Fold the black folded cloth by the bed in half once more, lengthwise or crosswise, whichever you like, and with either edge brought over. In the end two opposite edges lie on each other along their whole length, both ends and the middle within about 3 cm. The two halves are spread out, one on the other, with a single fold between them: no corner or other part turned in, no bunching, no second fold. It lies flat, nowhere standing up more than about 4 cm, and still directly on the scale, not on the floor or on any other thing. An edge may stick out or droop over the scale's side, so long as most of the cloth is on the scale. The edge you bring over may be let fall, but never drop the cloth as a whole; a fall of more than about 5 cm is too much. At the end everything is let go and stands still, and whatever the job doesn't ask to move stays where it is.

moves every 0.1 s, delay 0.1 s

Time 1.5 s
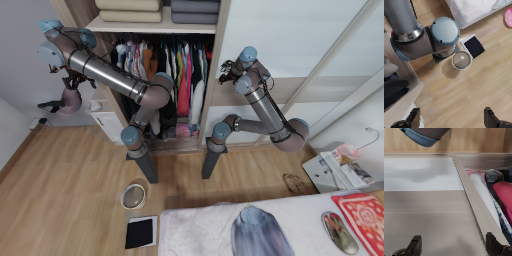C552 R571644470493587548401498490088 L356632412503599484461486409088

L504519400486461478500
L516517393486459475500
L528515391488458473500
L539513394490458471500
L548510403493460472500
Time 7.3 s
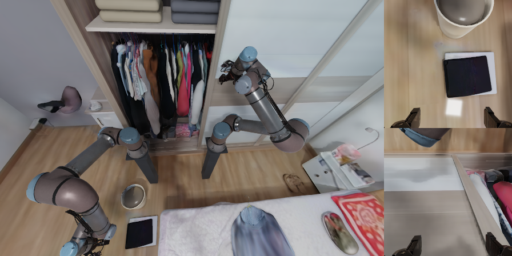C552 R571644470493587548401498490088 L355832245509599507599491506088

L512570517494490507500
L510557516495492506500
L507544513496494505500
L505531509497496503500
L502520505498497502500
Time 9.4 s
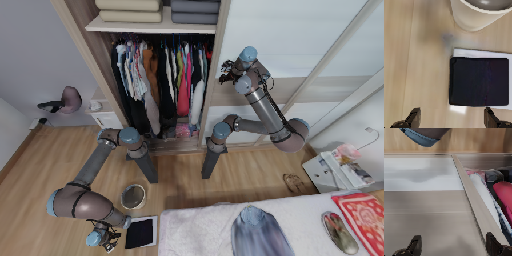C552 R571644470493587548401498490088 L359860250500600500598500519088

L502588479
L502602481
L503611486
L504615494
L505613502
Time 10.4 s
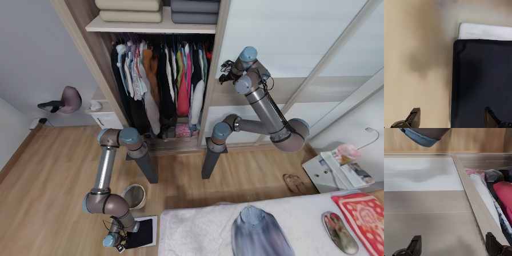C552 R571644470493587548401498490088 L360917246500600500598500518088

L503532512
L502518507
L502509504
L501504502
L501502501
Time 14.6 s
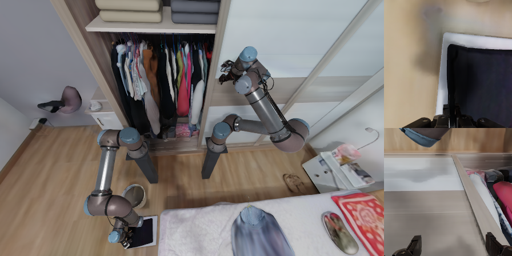C552 R571644470493587548401498490088 L369914252501600501598499519009

L520484501500500497491
L520485501500500497491
L520486501500500496491
L521486502500500496491
L522487502500500496491
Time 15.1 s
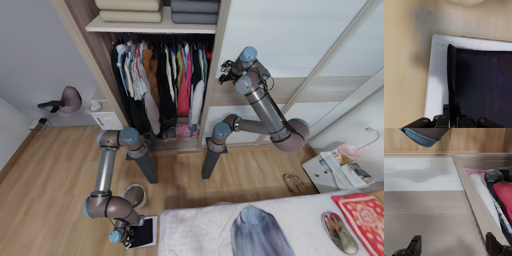C552 R571644470493587548401498490088 L375910253504600501598496519009

L522488502500500496491
L523490502501500496491
L523491502501500495491
L523492502501500495491
L523492502501500495491
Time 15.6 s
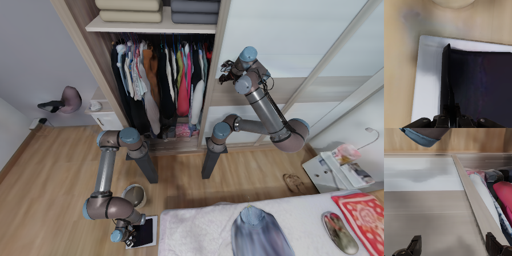C552 R571644470493587548401498490088 L381907255508600502598491519009

L523493502500500495491
L524494502500500495491
L524495502500500495491
L524496502501500495491
L524497502501500495491
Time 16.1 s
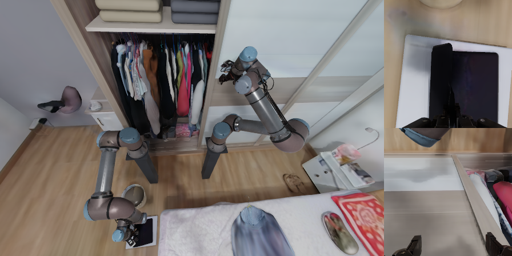C552 R571644470493587548401498490088 L388906256514599503597486519009

L524498502501500495491
L524499502501500495491
L524501503501500495491
L524502504501500495491
L524504505501500494491
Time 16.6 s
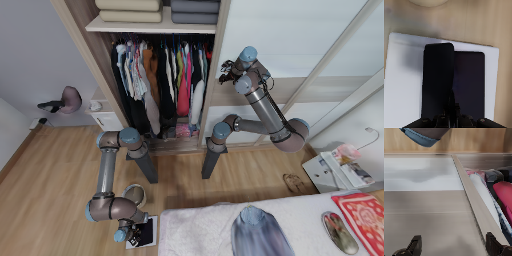C552 R571644470493587548401498490088 L395905257519598504596481518009

L524505504501500494492
L523506504501500495491
L523507504500500495492
L523508504500500495491
L522509504500501495492
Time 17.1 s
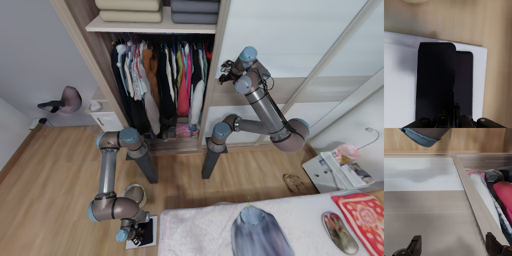C552 R571644470493587548401498490088 L403907258524597505595475518009

L522510504501500495492
L521511504501500496491
L521511504501500496492
L520512504501500496491
L520513504501500496492
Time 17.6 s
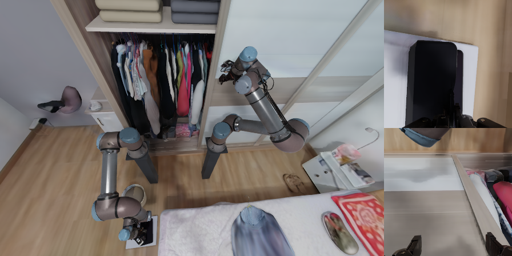C552 R571644470493587548401498490088 L409910259529596506594471518009

L519515504501500497492
L518516504501500497492
L517517504
L515517503500500498492
L512513502
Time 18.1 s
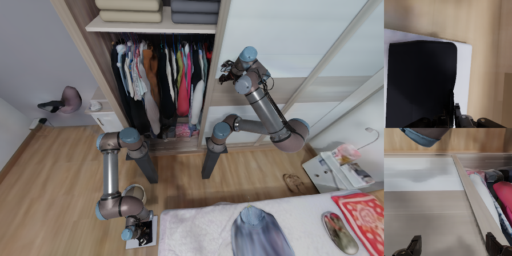C552 R571644470493587548401498490088 L415914260532595506593467517009

L510513502
L509513502
L508512502
L507512501
L507512501
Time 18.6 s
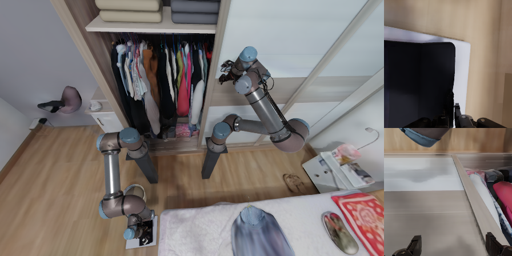C552 R571644470493587548401498490088 L418918261533594506593467518009

L506512501
L505511501
L504508501
L502505501500500499518
L501502500500500499518
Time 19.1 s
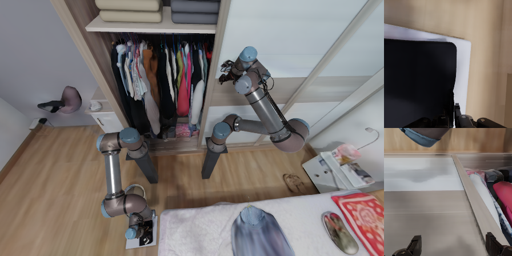C552 R571644470493587548401498490088 L419922261533594506593466518009

L500496500500500499540
L498491500500500499540
L497485499500500500540
L496480497500500500540
L497482497500500500538
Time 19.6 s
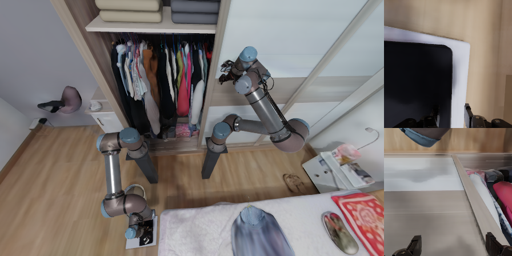C552 R571644470493587548401498490088 L419921262534594507592466517043

L498487497500500500526
L498492497500500500521
L499495497500500500512
L499497498
L500498498
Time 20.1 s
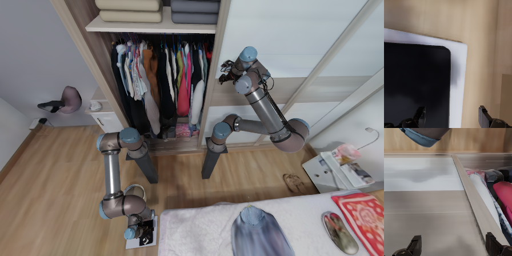C552 R571644470493587548401498490088 L419918262534594507592466517075

L500498498
hold
L497492497
L491474495
L483450493
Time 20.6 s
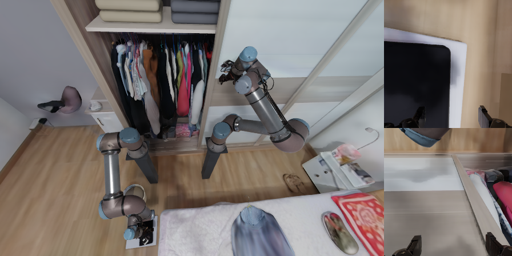C552 R571644470493587548401498490088 L419916261534594507592466517075

L476428493
L473417496
L476425499
L482446501
L489466501
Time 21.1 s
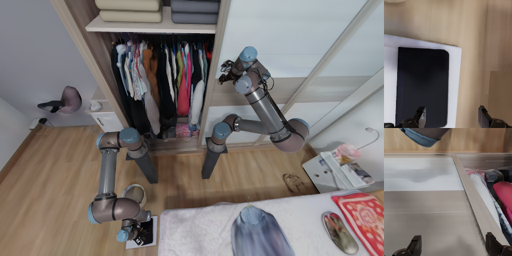C552 R571644470493587548401498490088 L412897259534594507592466517075

L494482501
L497492500
L499497500
hold
hold
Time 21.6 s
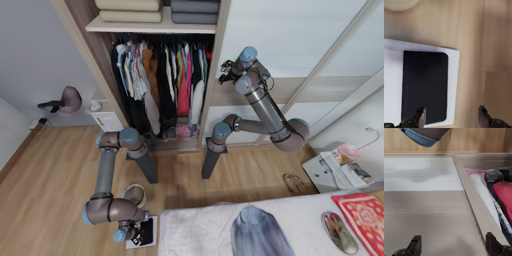C552 R571644470493587548401498490088 L410891259534594507592466517075

hold
hold
hold
hold
hold
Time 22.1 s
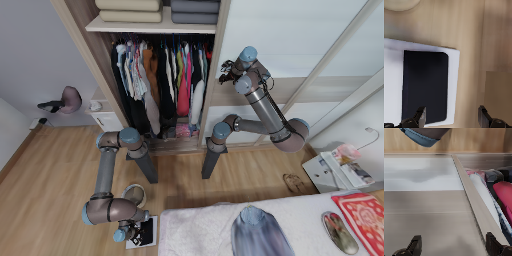C552 R571644470493587548401498490088 L410891259534594507592466517075

hold
hold
hold
hold
hold
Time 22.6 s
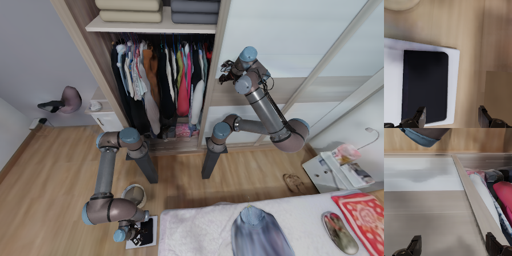C552 R571644470493587548401498490088 L410891259534594507592466517075

hold
hold
hold
hold
hold
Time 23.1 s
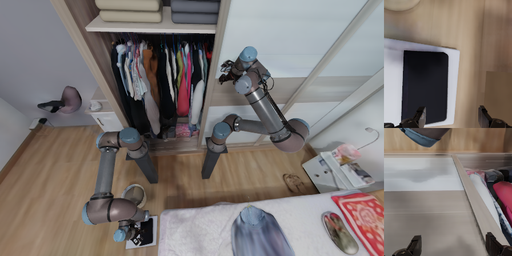C552 R571644470493587548401498490088 L410891259534594507592466517075

done
